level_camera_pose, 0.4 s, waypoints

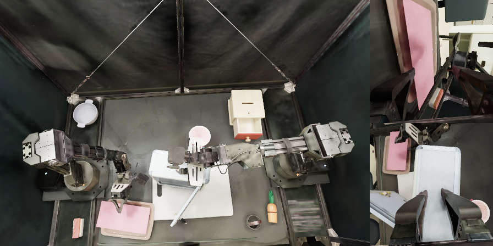R -20 763 142, -60 80 1, 2 0 100, 24. L -262 1003 15, 4 50 -87, -4 -87 -50, 65. Camera 1066, 0 93 37, 100 0 0
R495691285440580501502500600024 L435751254504550413496413450065

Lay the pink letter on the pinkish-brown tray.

R496695286443582502502499600023 L434751262504550413496414450066
